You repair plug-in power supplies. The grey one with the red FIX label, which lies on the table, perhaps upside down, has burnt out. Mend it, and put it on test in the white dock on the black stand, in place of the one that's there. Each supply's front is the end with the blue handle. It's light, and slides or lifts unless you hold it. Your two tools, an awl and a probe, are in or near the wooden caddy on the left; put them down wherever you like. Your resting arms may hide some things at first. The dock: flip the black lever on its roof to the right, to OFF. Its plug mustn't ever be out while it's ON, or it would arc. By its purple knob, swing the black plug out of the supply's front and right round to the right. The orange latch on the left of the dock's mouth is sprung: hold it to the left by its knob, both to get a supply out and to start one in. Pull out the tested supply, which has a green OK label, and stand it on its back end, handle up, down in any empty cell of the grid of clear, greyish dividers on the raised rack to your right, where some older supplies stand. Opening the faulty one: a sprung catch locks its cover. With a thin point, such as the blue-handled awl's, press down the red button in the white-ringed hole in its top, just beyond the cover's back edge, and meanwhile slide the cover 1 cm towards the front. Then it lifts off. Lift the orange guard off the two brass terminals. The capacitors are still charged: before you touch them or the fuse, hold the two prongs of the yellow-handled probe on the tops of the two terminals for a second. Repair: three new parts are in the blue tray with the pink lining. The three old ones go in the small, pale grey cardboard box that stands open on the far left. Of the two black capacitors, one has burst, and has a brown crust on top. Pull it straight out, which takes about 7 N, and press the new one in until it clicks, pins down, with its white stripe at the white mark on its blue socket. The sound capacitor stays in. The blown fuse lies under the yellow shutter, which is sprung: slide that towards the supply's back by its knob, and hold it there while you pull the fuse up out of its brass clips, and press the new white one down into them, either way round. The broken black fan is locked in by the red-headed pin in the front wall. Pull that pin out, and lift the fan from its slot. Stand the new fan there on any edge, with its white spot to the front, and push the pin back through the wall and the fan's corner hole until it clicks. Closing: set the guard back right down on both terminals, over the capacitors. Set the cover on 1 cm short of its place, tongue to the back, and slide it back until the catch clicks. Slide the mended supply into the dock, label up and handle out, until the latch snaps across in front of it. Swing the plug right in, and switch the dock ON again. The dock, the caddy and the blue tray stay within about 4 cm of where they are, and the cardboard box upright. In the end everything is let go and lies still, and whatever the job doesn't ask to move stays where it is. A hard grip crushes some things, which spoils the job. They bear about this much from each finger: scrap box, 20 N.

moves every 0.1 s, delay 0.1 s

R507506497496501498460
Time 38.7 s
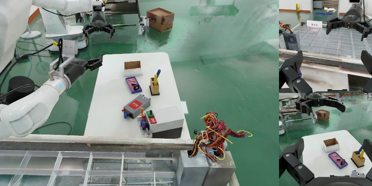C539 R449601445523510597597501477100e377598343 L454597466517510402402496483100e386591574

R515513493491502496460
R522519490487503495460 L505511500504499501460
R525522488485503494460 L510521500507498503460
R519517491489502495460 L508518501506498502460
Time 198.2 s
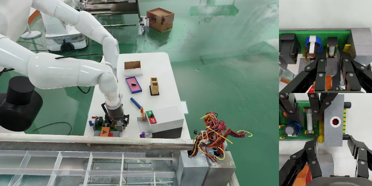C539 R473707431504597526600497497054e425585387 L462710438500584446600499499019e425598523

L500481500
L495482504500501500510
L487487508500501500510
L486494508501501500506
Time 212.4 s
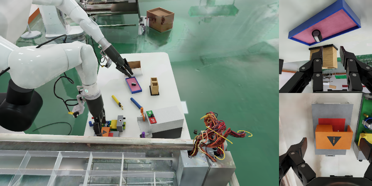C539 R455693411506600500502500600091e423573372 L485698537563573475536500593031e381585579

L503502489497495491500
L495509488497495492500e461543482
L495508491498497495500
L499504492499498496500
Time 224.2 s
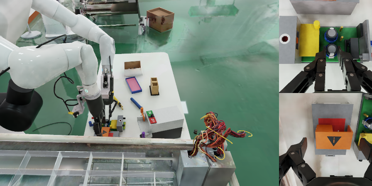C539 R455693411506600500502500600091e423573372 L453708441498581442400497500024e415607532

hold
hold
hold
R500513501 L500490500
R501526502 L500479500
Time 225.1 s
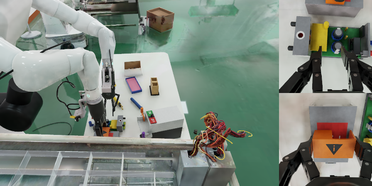C539 R455700411505600500503500600069e423577373 L458700445502583444400498494035e417602538

R500500500501500500488 L525489518502491498500e503486515
R501500500500500500488 L526489521502491498500
L523490518501493498500
L522491518501493499500
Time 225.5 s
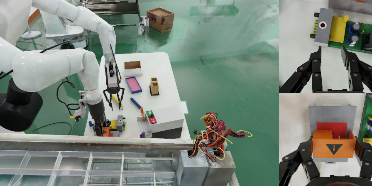C539 R455700412505600501502499600069e423577373 L467696452510584446402500482036e417598543

L521491515501493498500
L516493512501494498500
L510496507501497499500
L509496506501498499500
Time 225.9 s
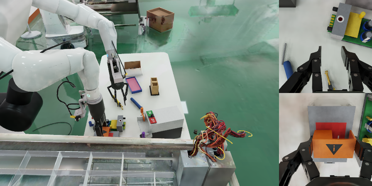C539 R455700412505600501502499600069e423577373 L474693457516584448404502474036e417596546

L508496506500497500500
L507497506500497500500
L507497505500497499500
L507496505
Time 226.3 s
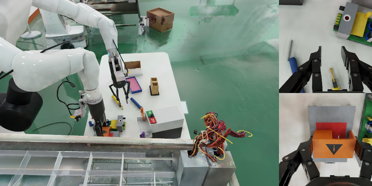C539 R455700412505600501502499600069e423577373 L477692459518584449405503470036e417595547

L506497505500498499500
L507497505500497500500
L505498504
L503498502
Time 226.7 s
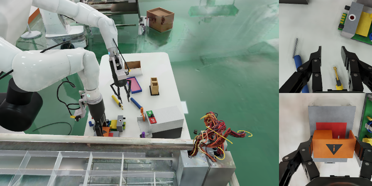C539 R455700412505600500502499600069e423577373 L479691461520584450405504468036e417595547

hold
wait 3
R500492500
R500484500
R499488513
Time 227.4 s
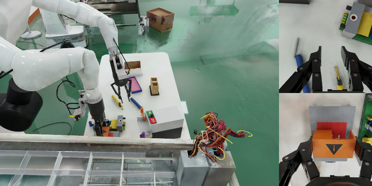C539 R455698412505600500502500600069e423576374 L479691461521584450406504467036e417595548

R496496526
R494499536
R494500537500497500490
R495500532
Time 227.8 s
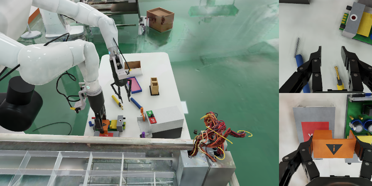C539 R454695422505600501503499600069e426575379 L479691461521584450406504467036e417595548

R495501527
R496501522
R496501520
R497501515
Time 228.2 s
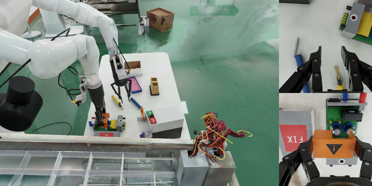C539 R452695432505600501501499600069e428575388 L479691461521584450406504467036e417595548

R497501512500498500490
R498501507
R498504504
R498507503
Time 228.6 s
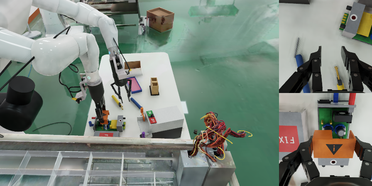C539 R451695437505600501500499600069e429576392 L479691461521584450406504467036e417595548

R498508504
R499507505
R499507505
R499506504
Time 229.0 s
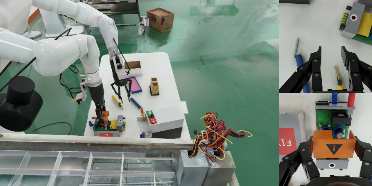C539 R451698438505600501500499600069e429577393 L479691461521584450406504467036e417595548

R499504502
hold
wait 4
R500502500
R501503500
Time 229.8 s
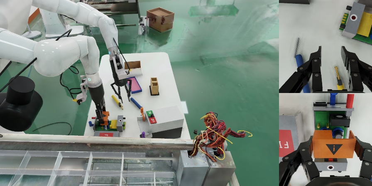C539 R451699438505600501500499600069e428578394 L479691461521584450406504467036e417595548

R500506500
R500509500
R499510500
R498510500
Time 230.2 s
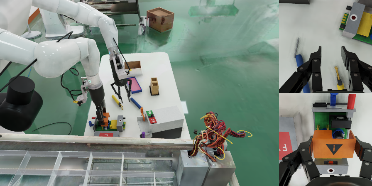C539 R451702438505600501500499600069e428580394 L479691461521584450406504467036e417595548

R498509500
R499508500
R501508500
R501508501501500500490
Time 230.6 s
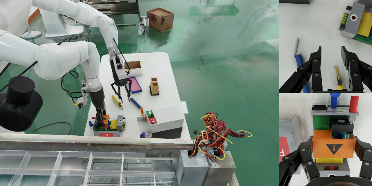C539 R451705438505600501500499600069e427582394 L479691461521584450406504467036e417595548

R500507501e495512495
R500507500e495512498
R500507499
R501507499
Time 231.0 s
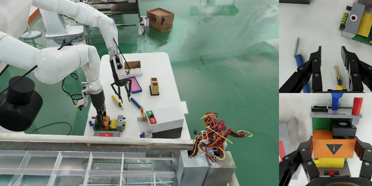C539 R451709439505600501499499600069e426586394 L479691461521584450406504467036e417595548

R501505500
R500503500
R500503500
R500503500e498506502
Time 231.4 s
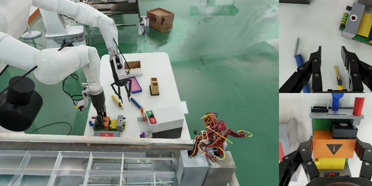C539 R451709439505600502500499600069e426587395 L479691461521584450406504467036e417595548

R500503500
R500503500
R500503500
R500503500
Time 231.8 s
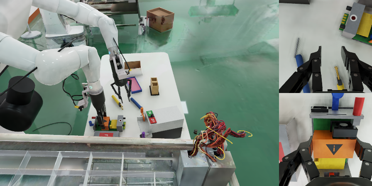C539 R451709439505600501500499600069e425588395 L479691461521584450406504467036e417595548

R500503500
R500503500
R500503500
R500503500
R500503500
R500503500
R500501500
R500500500
R500500500499501500522
R500500500499501500522
R500500500500500500517
R500500500500500500505
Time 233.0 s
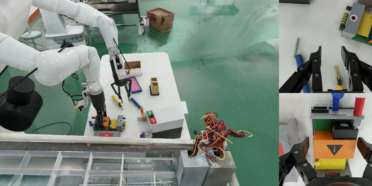C539 R451710438505600501500499600087e425588395 L479690461521584450406504467036e417595548

hold
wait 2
R500486500
R500472500
R506476486501500501511
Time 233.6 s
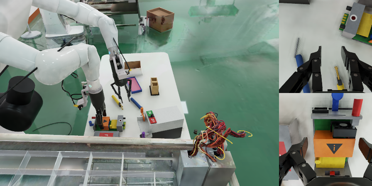C539 R450706439505600501500499600089e426587394 L479690461521584450406504467036e417595548

R508488470501500502511
R507495468500502501508
R507498472501502501500
R506500473
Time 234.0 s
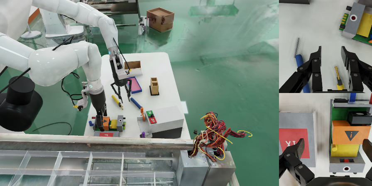C539 R453701429503600502500498600099e426582386 L479690461521584450406504467036e417595548

R508500471501502501500
R506500479
R504500488
R503500491501501501500
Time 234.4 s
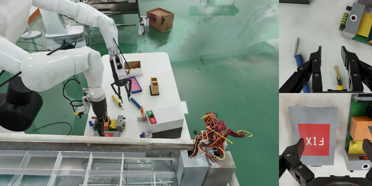C539 R455702419502600503501497600099e424582379 L479690461521584450406504467036e417595548

R503500491
R504499489
R503499492
R503499493
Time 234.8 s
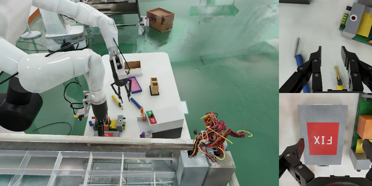C539 R456702415500600504502496600099e423581377 L479690461521584450406504467036e417595548

R503500493
R503500493
R503499493501501501500
R502499496
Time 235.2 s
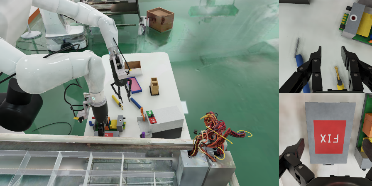C539 R457702412500600504502496600099e422581376 L479690461521584450406504467036e417595548

R501499499
hold
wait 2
R500506499
R500511498
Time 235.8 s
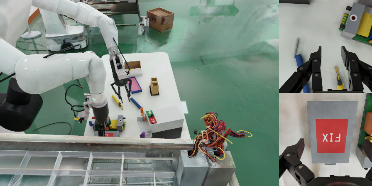C539 R457702412500600504502496600099e422581376 L479690461521584450406504467036e417595548

R500512498
R500508499
R500507500
R500507499
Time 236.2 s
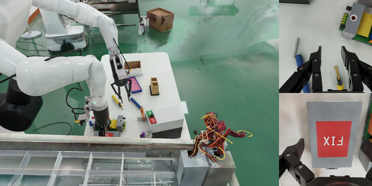C539 R457706411500600505503495600099e422583376 L479690461521584450406504467036e417595548

R500508500
R500508500
R499508500
R499505499499499500469
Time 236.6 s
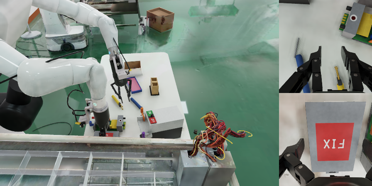C539 R457708411500600505503495600099e421585377 L479690461521584450406504467036e417595548

R500502500499499500469
R500501501500499500477
R500501499500500500489
R500501499500500500488
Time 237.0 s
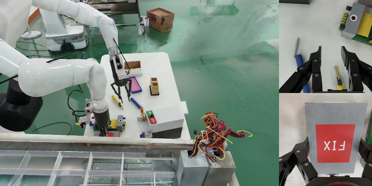C539 R457709411500600504502496600081e422585377 L479690461521584450406504467036e417595548

R500501499500500500488
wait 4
R500487499
R500474499
R501466503
R500465508
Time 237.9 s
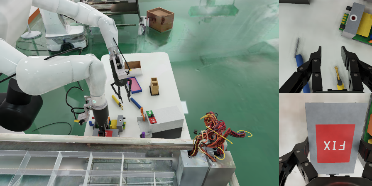C539 R457703411499600504502496600081e422582376 L479690461521584450406504467036e417595548

R496479521
R494493531
R492500534
R493501530
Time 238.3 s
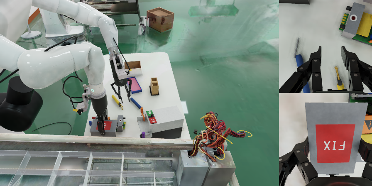C539 R455695420500600505503495600080e425578379 L479690461521584450406504467036e417595548

R493501527
R494501525e506495517
R495501520e506494514
R498499513
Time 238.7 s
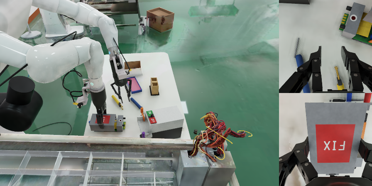C539 R452696430499600504503496600080e427578386 L479690461521584450406504467036e417595548

R499499510500498500490
R498500510
R498500510
R498500508
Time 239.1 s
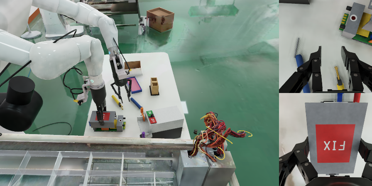C539 R452696435499600504501496600080e428577389 L479690461521584450406504467036e417595548

R498500507
R498500507
R498501507
R498501505
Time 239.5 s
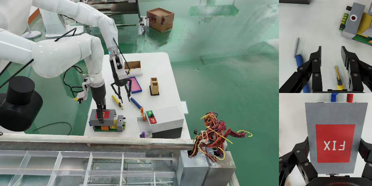C539 R451696438500600504501496600080e428578392 L479690461521584450406504467036e417595548

R499501502
hold
hold
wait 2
R499502498504500500490 L502505486500500500465
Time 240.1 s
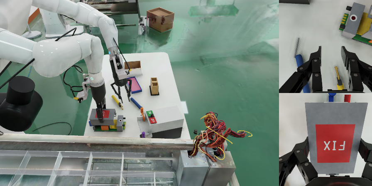C539 R451696439499600504501496600080e428578393 L479690461521584450406504467036e417595548

R499505496507500500490 L503511472500500500465
R500505495505501500490 L502513463500501500478
R500503500504501500490 L502513464
R500501503504500499490 L502513465
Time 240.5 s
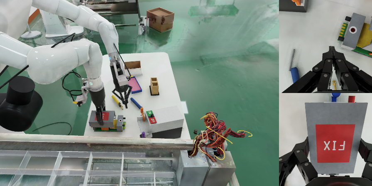C539 R450698437499599511501489599080e426580386 L481695451521584450406504467000e420597539

R500501502 L502516467
R501500505 L501520469
R501499506 L499515480
R501502504497500500490 L499515489
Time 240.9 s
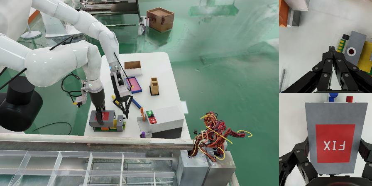C539 R450699438500599513501487599081e426581384 L482701439520584450406504467000e422600527

R501505502494500500490 L500520495e500503489
R500504503496499500490 L497515495e501501494
R501507500497500500490 L497504497
R501512498496500500490 L496500499
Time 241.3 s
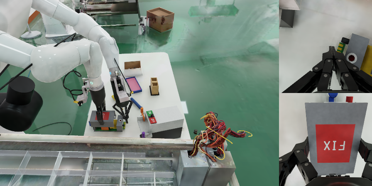C539 R450700439500600507501493600080e427581390 L482707436520584450406504467000e422602524

R499514500 L497500500
R499511501 L499501501
R500509500 L499502501
R500505501 L499502501
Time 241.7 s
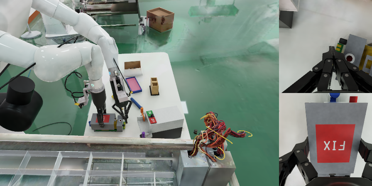C539 R450705439500600504501496600080e427583394 L481706436521584450406504467000e422602524

R500505501 L499501501
R501506501 Le503495502
R500507501 Le504494502
R500507501
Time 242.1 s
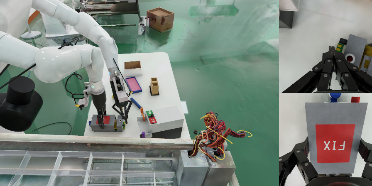C539 R450708439500600504501496600080e426585394 L481706436521584450406504467000e423601525

R500505501
R501502501
R501502501
R501502501
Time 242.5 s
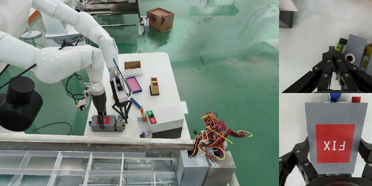C539 R450709439500600504500496600081e426585395 L481706436521584450406504467000e423600525

R501502501
R500502501
R500502501
R501502501
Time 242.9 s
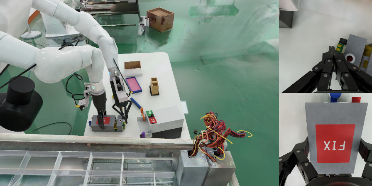C539 R450709439500600504500496600080e426585395 L481706436521584450406504467000e423600525

R501502501
R500502501
R500502501
R501502501
R501502501
R500502501
R504502501502500499490
R508502501503500499490
R508502501
R508502501
R509501501501501498490
